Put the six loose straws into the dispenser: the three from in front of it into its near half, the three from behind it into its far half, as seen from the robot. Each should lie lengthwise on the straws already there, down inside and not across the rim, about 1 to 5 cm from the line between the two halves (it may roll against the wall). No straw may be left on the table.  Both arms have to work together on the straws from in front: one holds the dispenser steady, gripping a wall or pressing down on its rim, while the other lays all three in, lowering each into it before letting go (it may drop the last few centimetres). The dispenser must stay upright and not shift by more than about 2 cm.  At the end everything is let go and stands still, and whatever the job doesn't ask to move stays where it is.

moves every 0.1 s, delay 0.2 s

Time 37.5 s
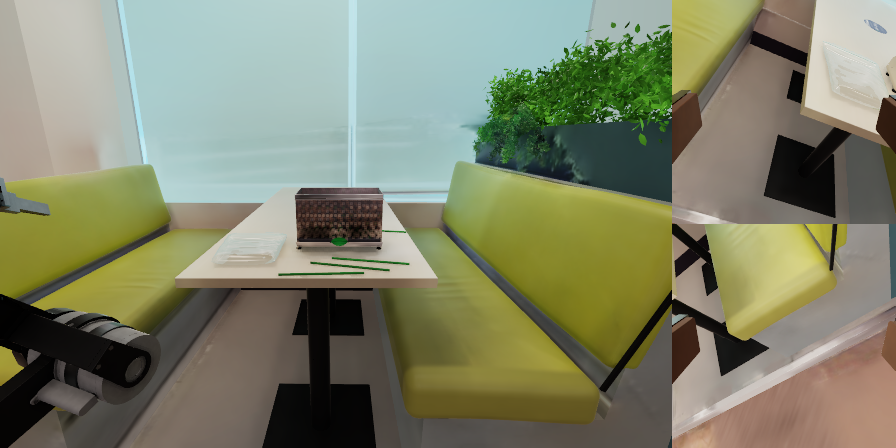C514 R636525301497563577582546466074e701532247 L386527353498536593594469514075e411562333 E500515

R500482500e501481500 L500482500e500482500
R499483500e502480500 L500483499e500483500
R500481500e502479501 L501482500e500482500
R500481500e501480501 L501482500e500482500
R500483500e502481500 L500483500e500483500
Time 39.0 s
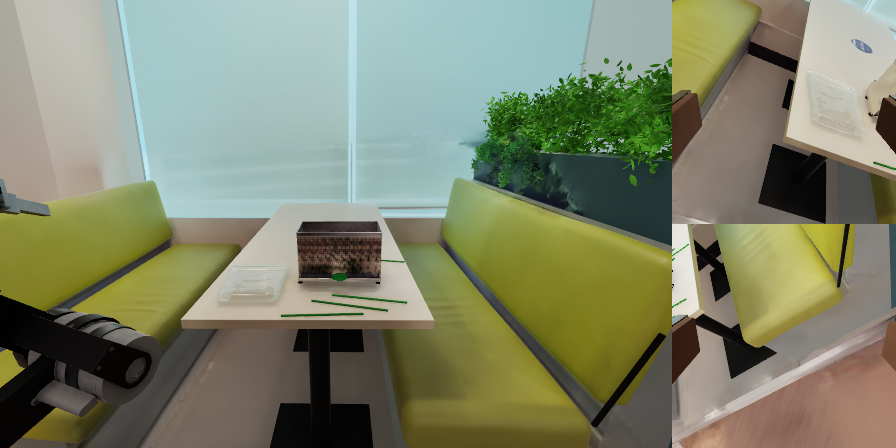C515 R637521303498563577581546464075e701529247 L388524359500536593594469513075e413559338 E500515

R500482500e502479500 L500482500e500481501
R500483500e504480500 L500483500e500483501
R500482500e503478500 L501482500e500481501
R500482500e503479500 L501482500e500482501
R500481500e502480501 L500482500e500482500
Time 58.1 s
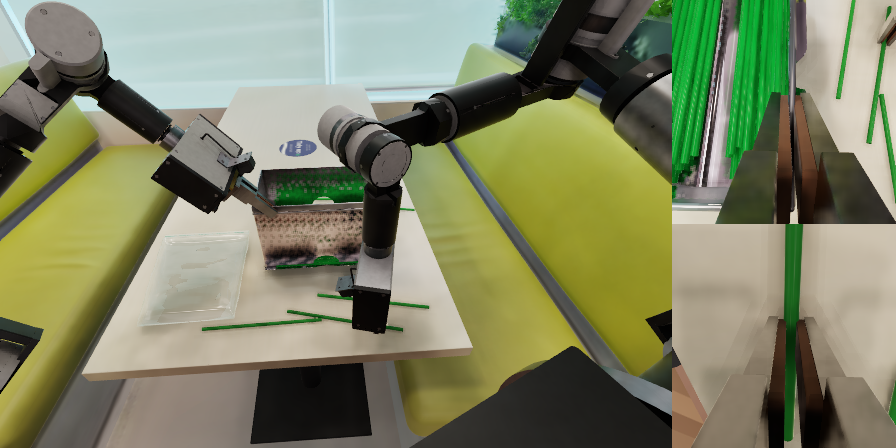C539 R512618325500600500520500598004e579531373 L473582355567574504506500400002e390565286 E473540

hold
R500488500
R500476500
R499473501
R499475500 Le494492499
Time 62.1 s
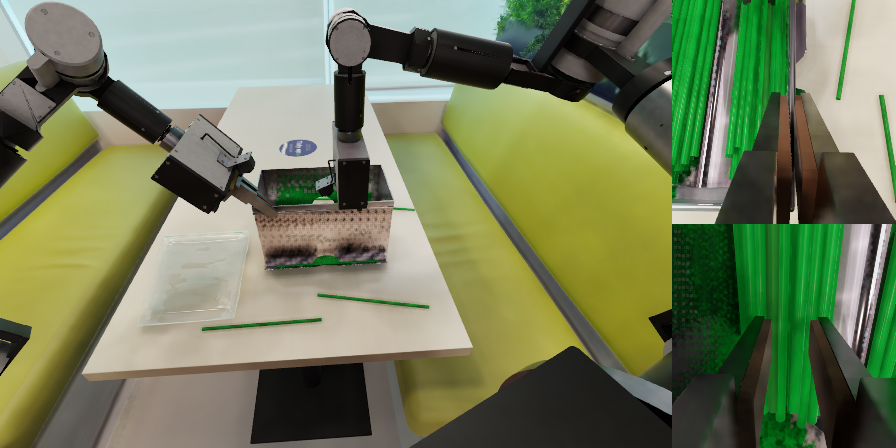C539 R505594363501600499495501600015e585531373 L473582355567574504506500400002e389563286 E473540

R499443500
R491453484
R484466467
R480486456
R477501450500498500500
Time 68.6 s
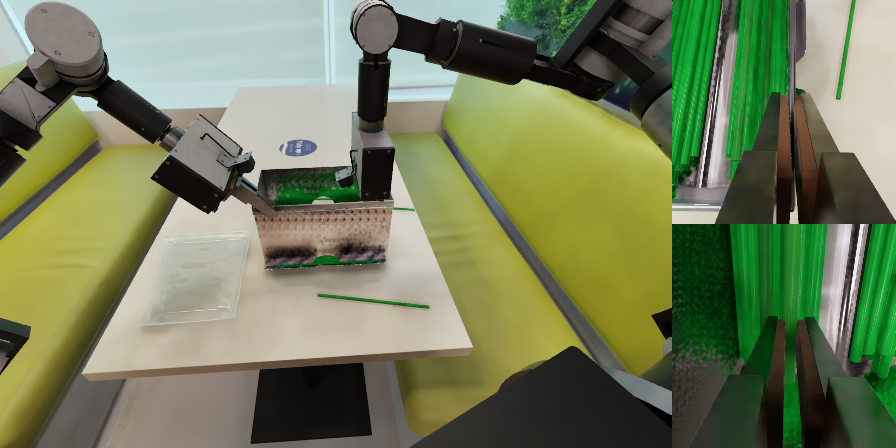C539 R513596365500600500494500600004e594533375 L473582355567574504506500400002e389563285 E473540

Re499505502
hold
hold
hold
hold
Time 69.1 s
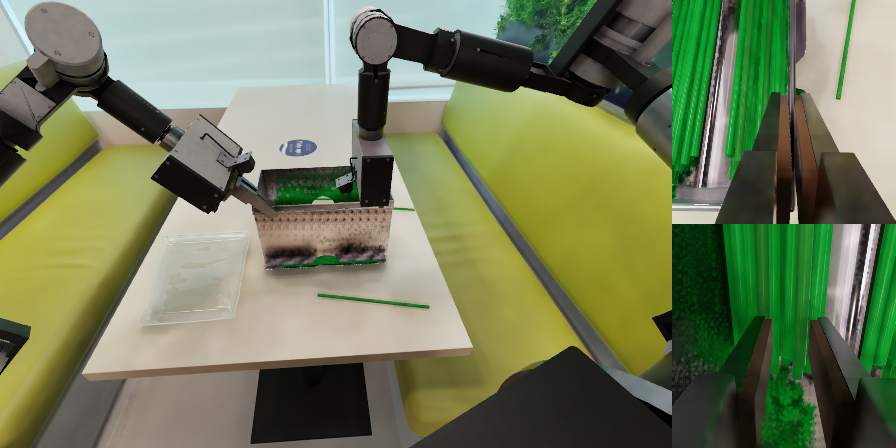C539 R513597365500600500495500600014e594535376 L473582355567574504506500400002e389563285 E473540

R501484500
R500468500
R499455500
R499447500
R504454489500502501500
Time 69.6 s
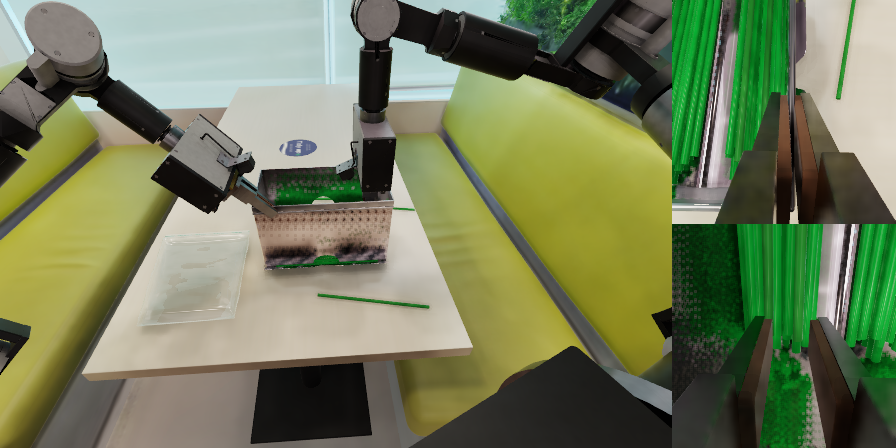C539 R513588365501600500495500600014e594531375 L473582355567574504506500400002e389563285 E473540

R509461477500504501500
R515482464501507500500
R519501454501509500500
R521516456500508500500
R519526460500507500500
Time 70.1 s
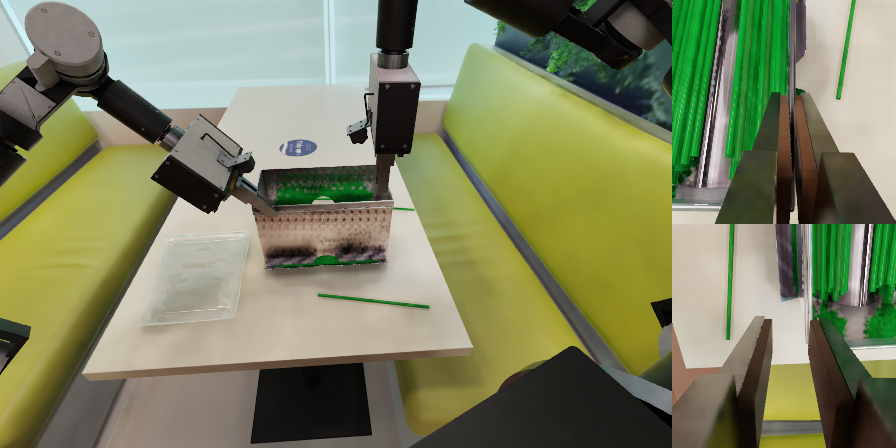C539 R519571350500600500506500600014e595521370 L473582355567574504506500400002e389563285 E473540

R514538470500505500500
R510546480500504500500
R506551489
R503552497
R502544499
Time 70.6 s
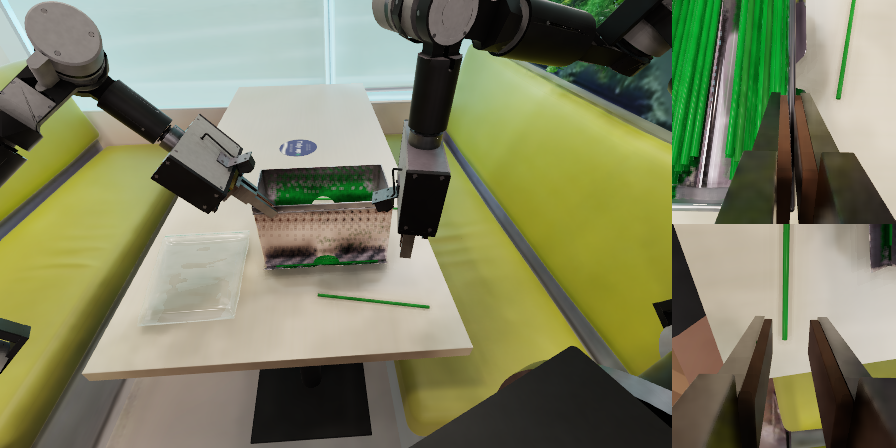C539 R525592335499600500515500599014e599525372 L473582355567574504506500400002e389563285 E473540

R502534499
R500518500
R500504500
hold
hold
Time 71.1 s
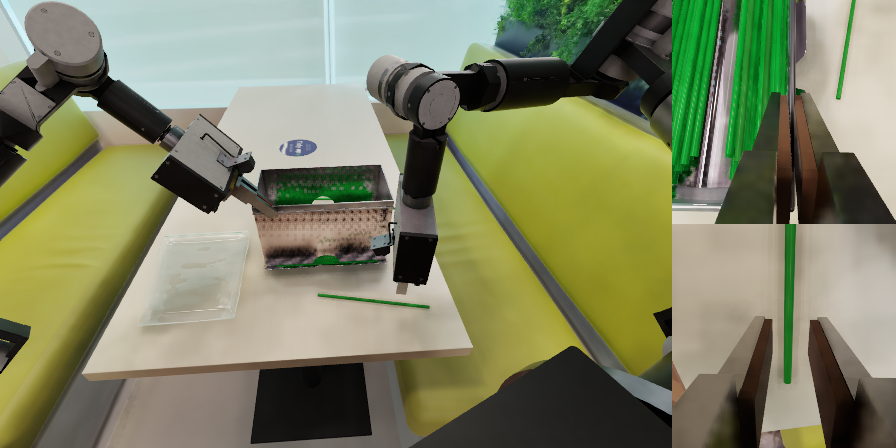C539 R525607335500600500515500599014e599533375 L473582355567574504506500400002e389563285 E473540

R500510500
R500521499
R501521499
R501518500
R500513500
R500508500e498497499
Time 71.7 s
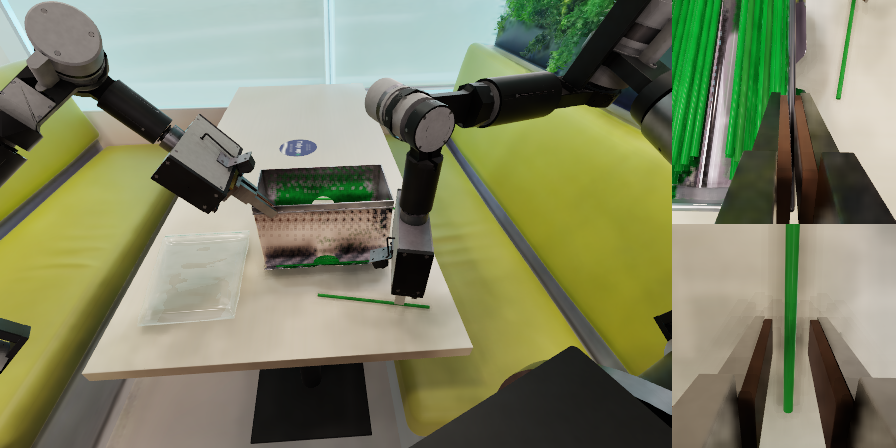C539 R525615335500600500515500599014e598536376 L473582355567574504506500400002e389563285 E473540

R500505500e499494498
R501503500
hold
hold
R500499500500499500486
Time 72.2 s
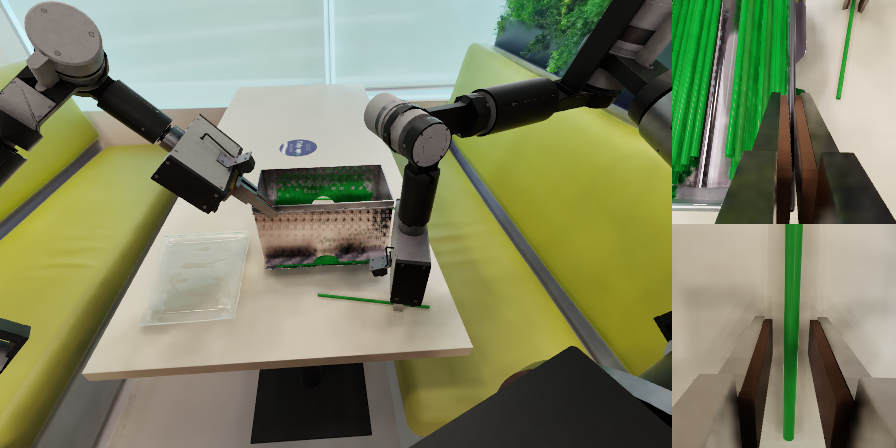C539 R525618335500600500515500599014e598537376 L473582355567574504506500400002e389563285 E473540

R500499500500499500486
hold
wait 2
R500488500
R500476500
R499474500
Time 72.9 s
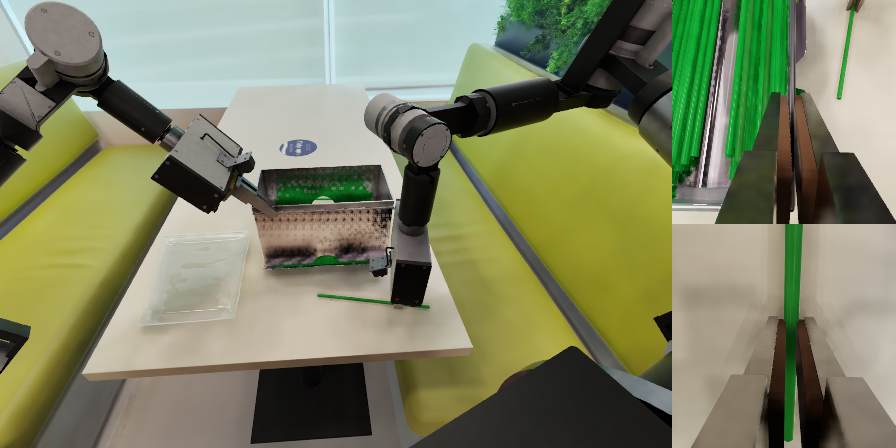C539 R526616335500600500515500599004e598535376 L473582355567574504506500400002e389563285 E473540

R499475500
R499486501
R499496501e500492497
Re500494498
hold
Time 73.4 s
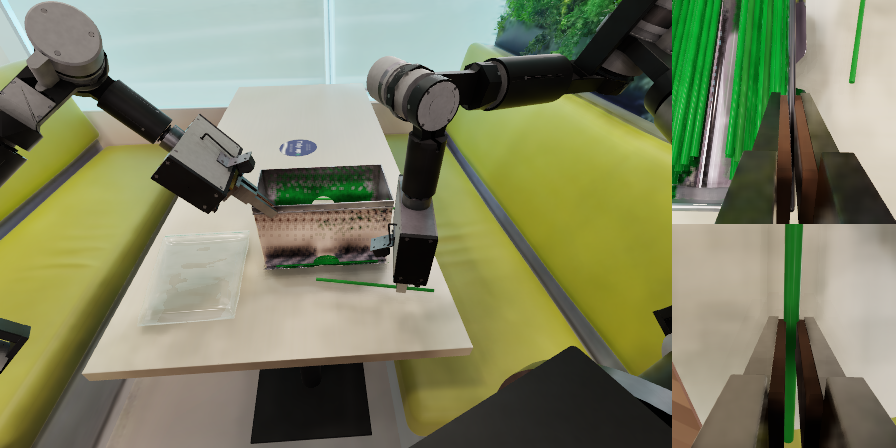C539 R525607335500600500515500599004e599530374 L473582355567574504506500400002e389563285 E473540

hold
R494485499500498500497
R487470499500496500497
R481458499501494500497
R477450498501492500497
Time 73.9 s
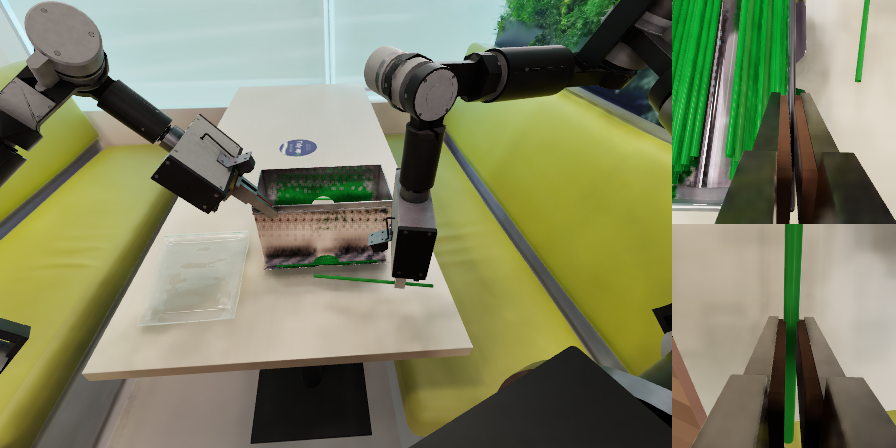C539 R523601335500600500512500599004e596526373 L473582355567574504506500400002e389563285 E473540

R476450502500492500497
R477451507500493500497
R479459520500494501497
R482467532500495500497
R487480539
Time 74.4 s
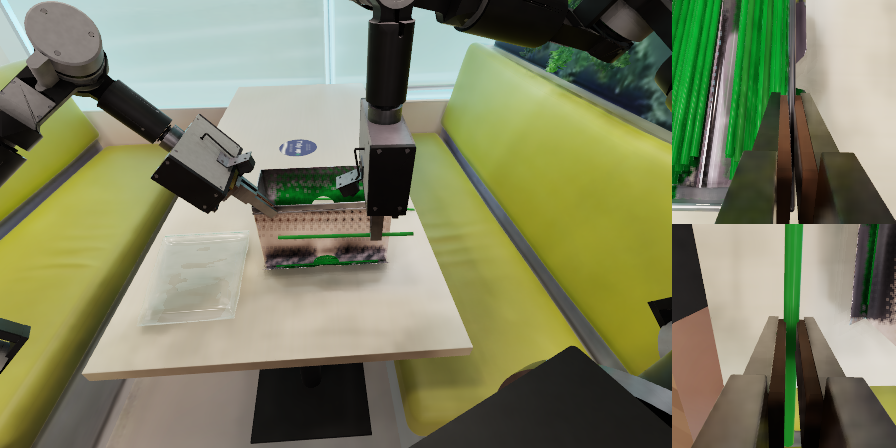C539 R511575339500600500497500600004e588518368 L473582355567574504506500400002e389563285 E473540

R490491543
R493499544
R495503542
R496518526
R496531511
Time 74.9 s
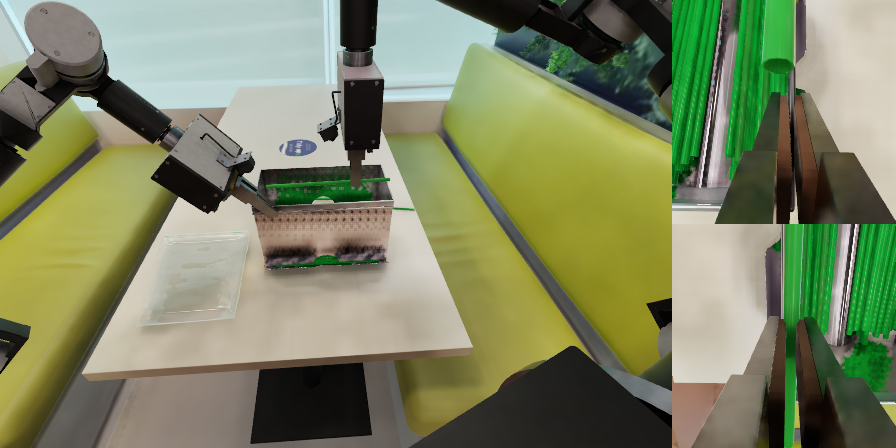C539 R506570363501600500495500600004e585520369 L473582355567574504506500400002e389563285 E473540

R498534504
R498535501
R498534500
R499533500
R500526500
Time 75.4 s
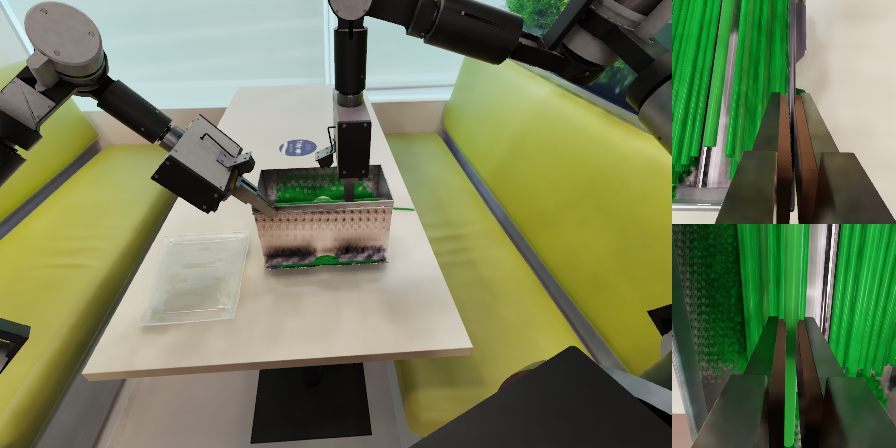C539 R504588365501600500495500600004e586528372 L473582355567574504506500400002e389563285 E473540

R501520500
R500511500500500500514
R500503500500500500511
hold
hold
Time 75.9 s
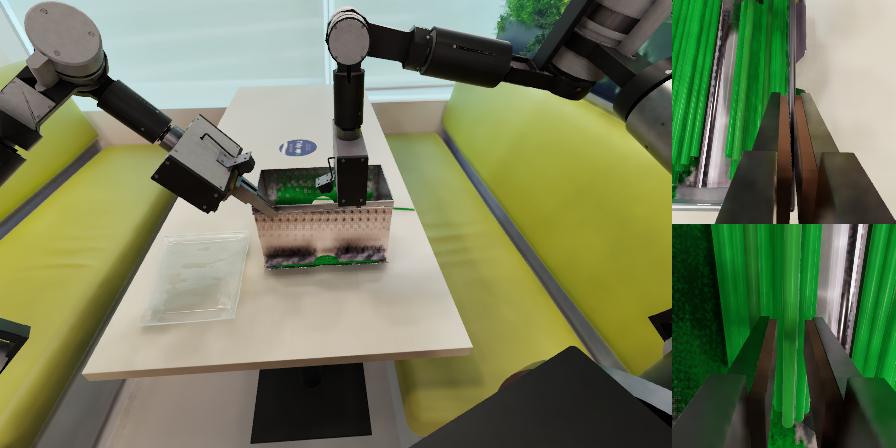C539 R504597366501600500495500600015e586532374 L473582355567574504506500400002e389563285 E473540

hold
hold
hold
hold
hold
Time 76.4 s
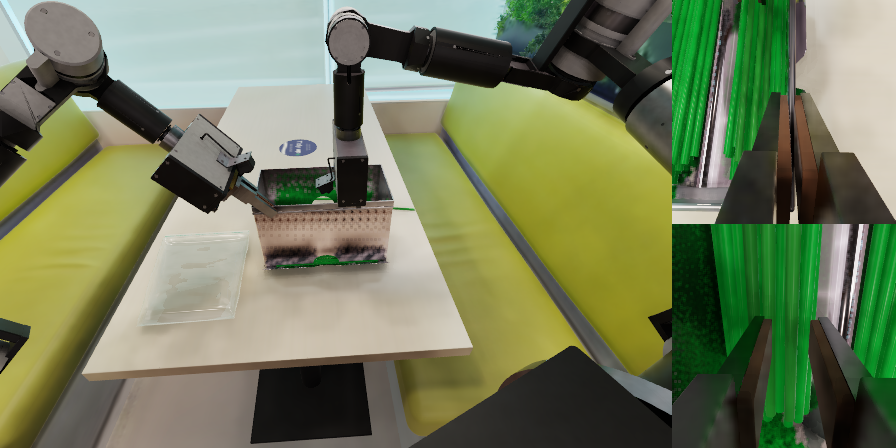C539 R504597366501600500495500600015e586532374 L473582355567574504506500400002e389563285 E473540

R500483500
R500466500
R499453500
R499445500
R501453516
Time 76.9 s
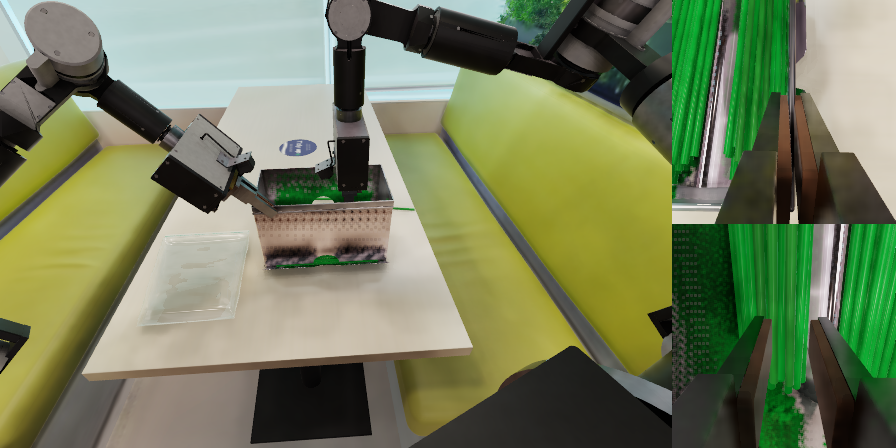C539 R505584366501600500496500600015e585527372 L473582355567574504506500400002e389563285 E473540

R503464531
R505483544500502501500
R506499553
R507504556499502500500
R507504556
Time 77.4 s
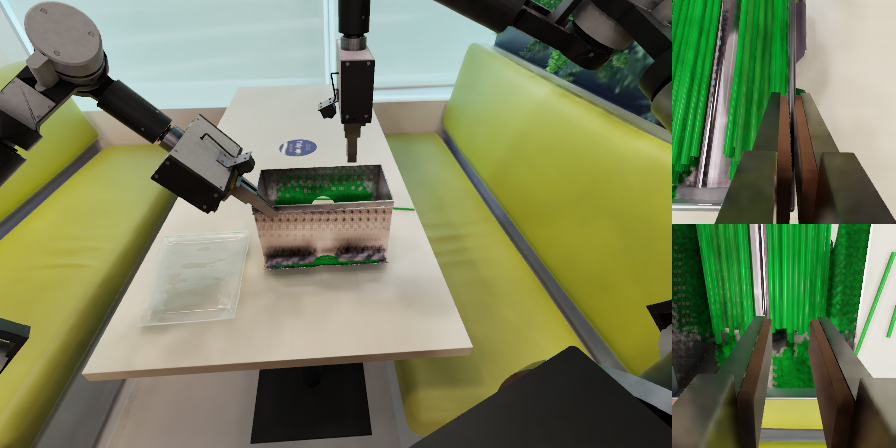C539 R507570384500600500497500600015e584521369 L473582355567574504506500400002e389563285 E473540

R506513552500502500500
R506522550
R505535538
R503547528500501500500
R502554515
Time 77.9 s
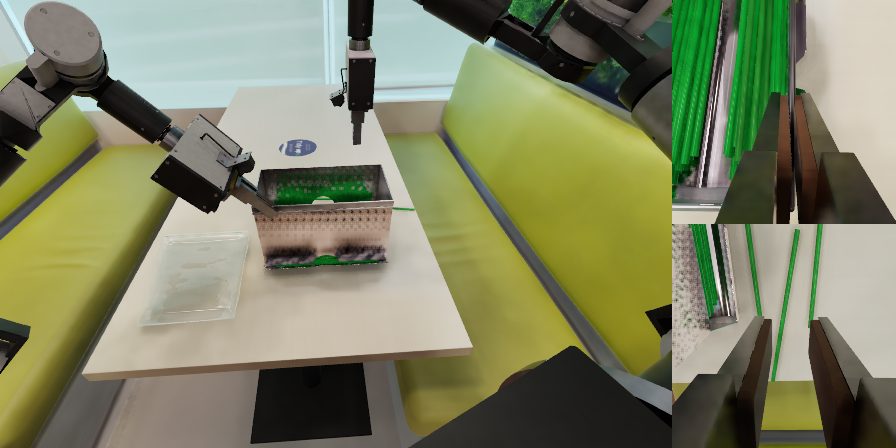C539 R510578409500600500499500600015e581527371 L473582355567574504506500400002e389563285 E473540

R501557504
R502547501
R502538500
R501519499
R501505499
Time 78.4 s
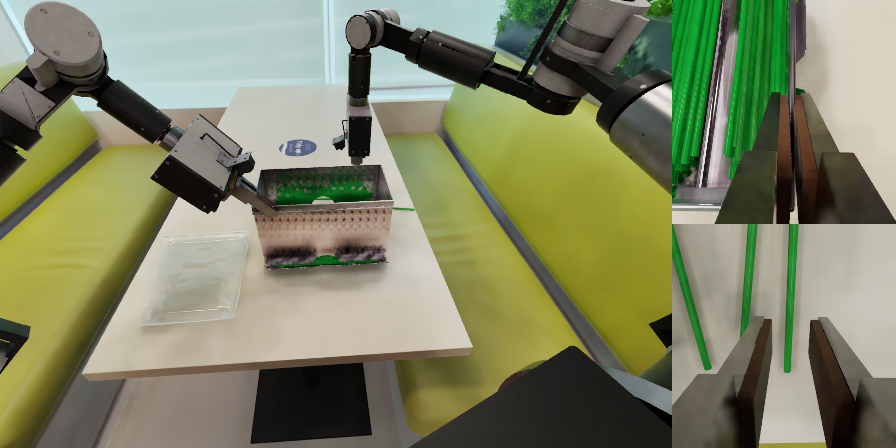C539 R511604415500600500500500600015e584539376 L473582355567574504506500400002e389563285 E473540

R500500500
hold
R500510501499501500500
R501521501499502500500
R502522501
R502518500
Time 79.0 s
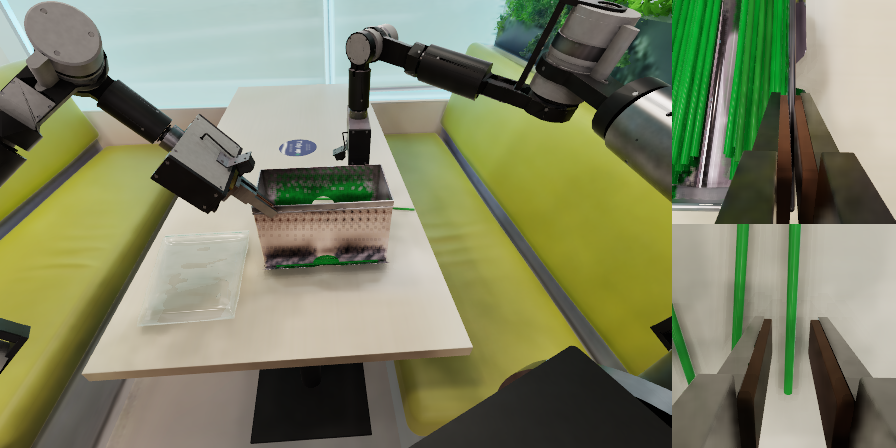C539 R511610415500600500501500600015e585543377 L473582355567574504506500400002e389563285 E473540

R501512500
R500508500
R500505500
R500503500
hold
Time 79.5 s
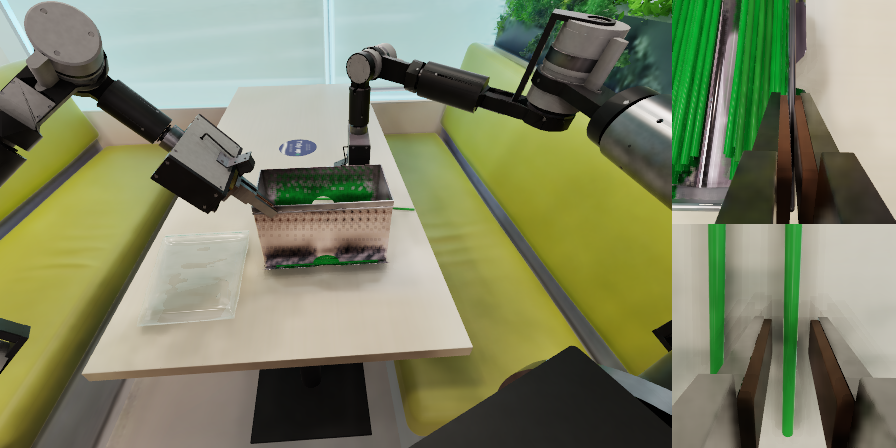C539 R511617415500600499502501600015e586547378 L473582355567574504506500400002e389563285 E473540

hold
R500500500500501500485
R500500500500501500485
hold
hold
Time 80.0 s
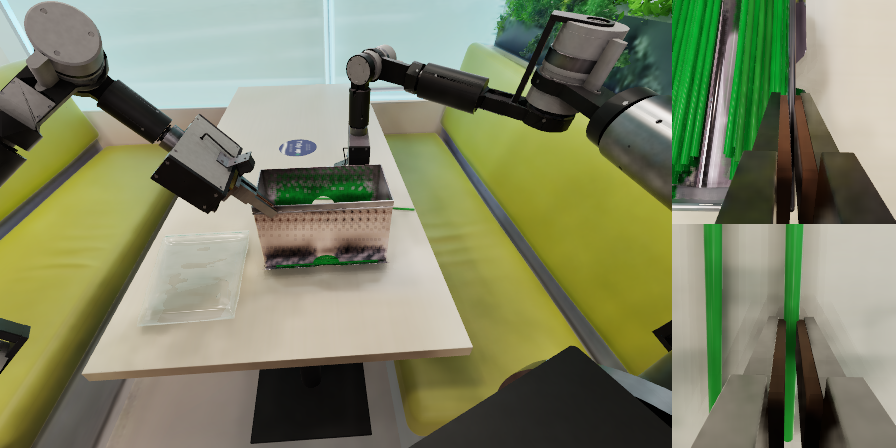C539 R511618415500600499503501600004e586546378 L473582355567574504506500400002e389563285 E473540

hold
R500488500
R500476500
R500473500
R500475500
R499485500
R499496500
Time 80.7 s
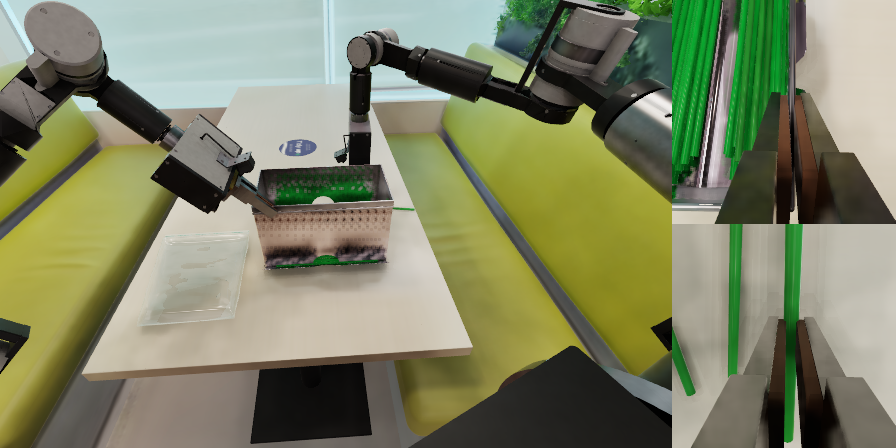C539 R512608415500600499503501600004e585543377 L473582355567574504506500400002e389563285 E473540

hold
hold
R495483500500499500497
R491467500500498500497
R487455499501497500497
R485447499501496500497
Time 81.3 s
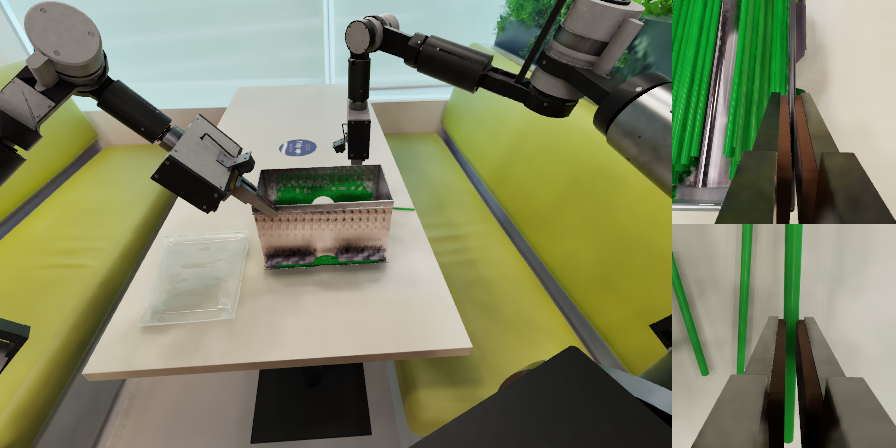C539 R510600415500600499501501600004e581537375 L473582355567574504506500400002e388563285 E473540

R485447492500496500497
R486450485500497500497
R490459473
R494470463501498501497
R499482458
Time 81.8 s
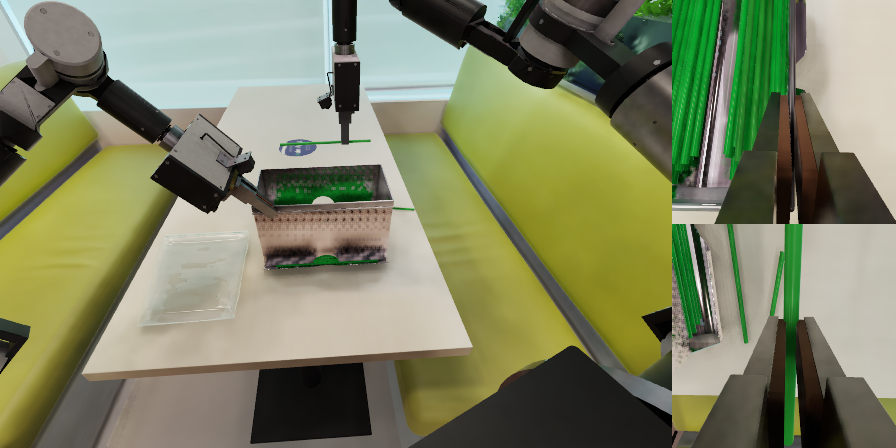C539 R503576410501600499496501600004e571526369 L473582355567574504506500400002e388563285 E473540

R502492456
R503499455
R504503456
R503517473
R502530488
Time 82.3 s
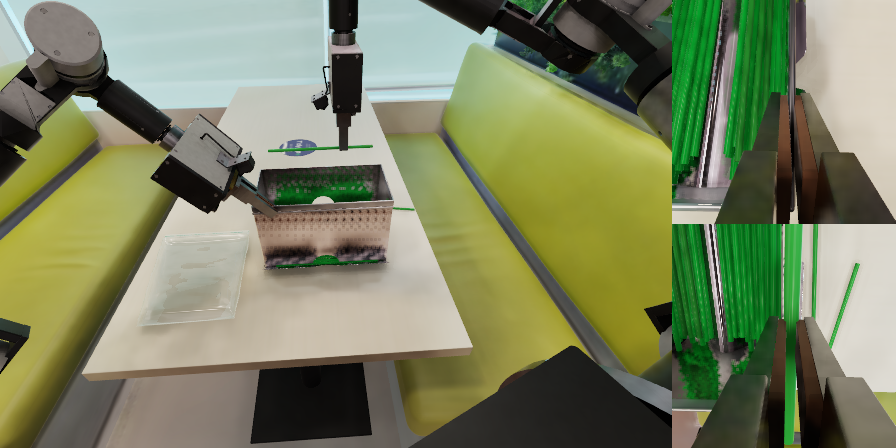C539 R503570384500600500494500600004e580523369 L473582355567574504506500400002e389563285 E473540

R501535496
R501536499
R501535500
R501533500
R501526500
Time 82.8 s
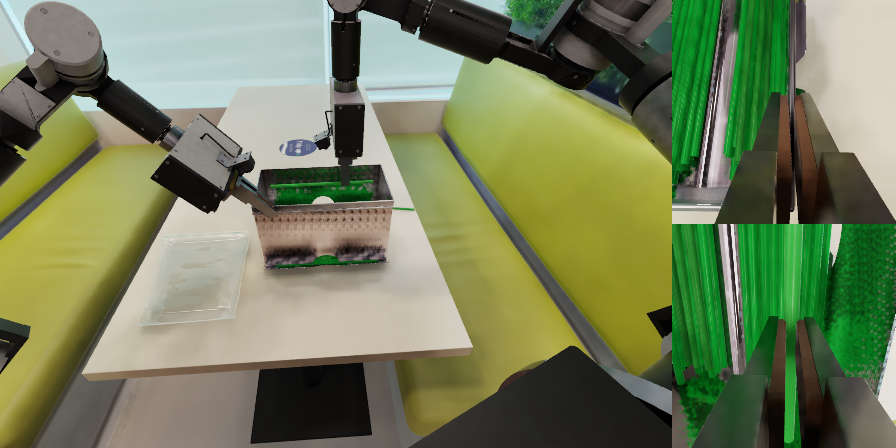C539 R503586381500600500494500600004e584529373 L473582355567574504506500400002e389563285 E473540

R501520500
R500511500500500500514
R500504500500500500511
hold
hold
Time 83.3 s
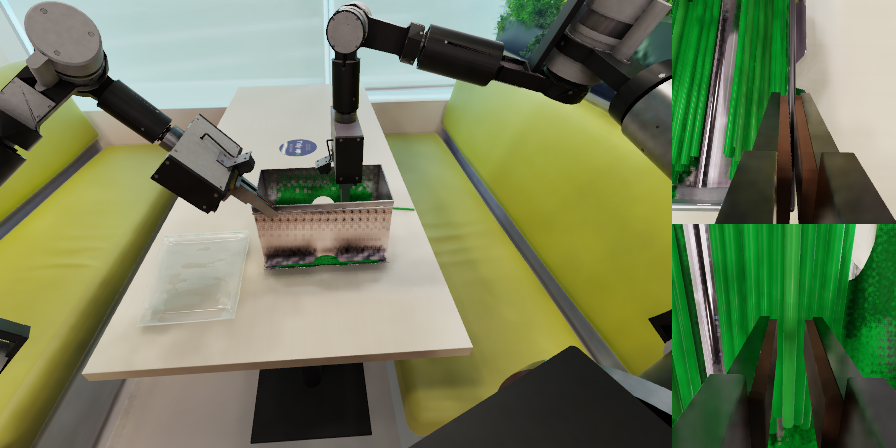C539 R503597381500600500494500600015e586534375 L473582355567574504506500400002e389563285 E473540

hold
hold
R500483500
R500466500
R499451500
R499443500
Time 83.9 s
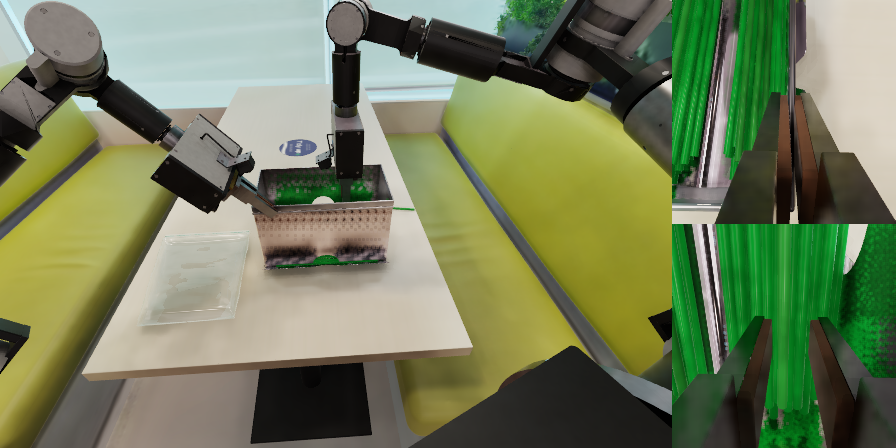C539 R503590381500600500494500600015e585531374 L473582355567574504506500400002e389563285 E473540

R511454511500502500500
R523465521500505500500
R534484530500507500500
R540500536500508500500
R541513537500508500500
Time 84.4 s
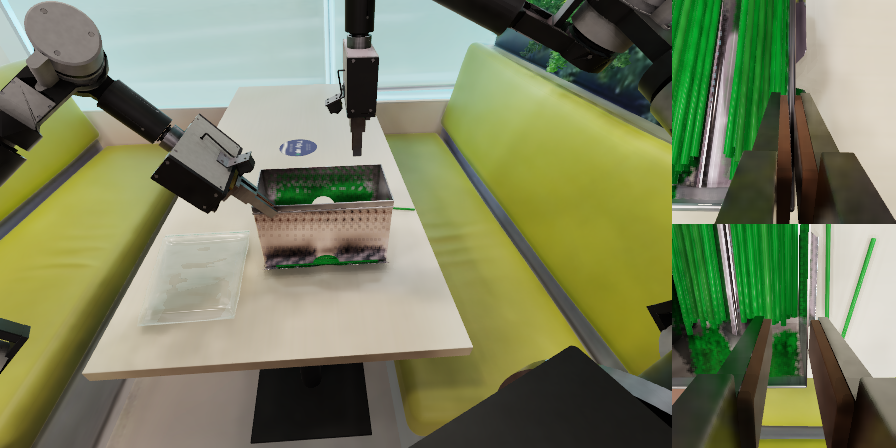C539 R511570387501600500499500600015e587522370 L473582355567574504506500400002e389563285 E473540

R540522534500508500500
R532536526500506500500
R522546517500504500500
R513552508
R506557502
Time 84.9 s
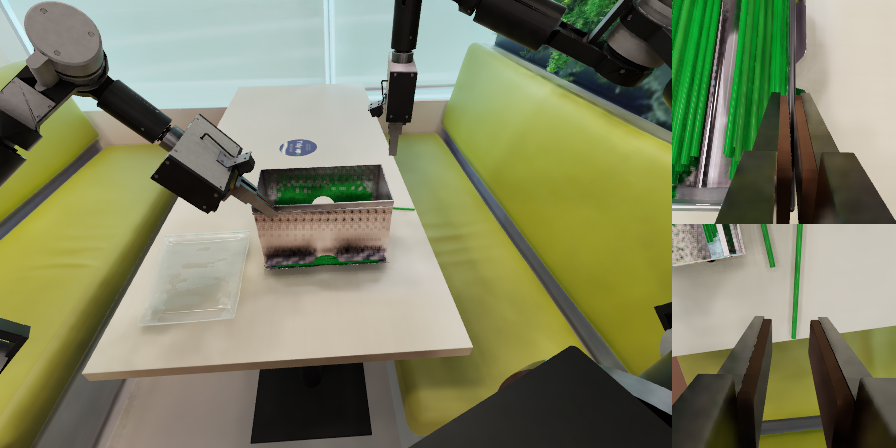C539 R530582404500600500513500599015e604529373 L473582355567574504506500400002e389563285 E473540

R503548499
R502537498
R501519499
R501504499
hold
